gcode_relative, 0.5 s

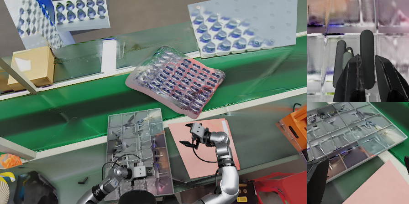R 346 -196 212, 37 78 -50, 90 -44 -1, 80. L 195 5 65, 1 -69 -72, -100 -3 1, 14. Camera 63 -43 1138, 45 -2 -90, -7 -100 -1

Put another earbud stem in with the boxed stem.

T2 G91 G1 X-0.6 Y0.3 Z-22.8 A0.0 B0.0 C0.0 S0.0
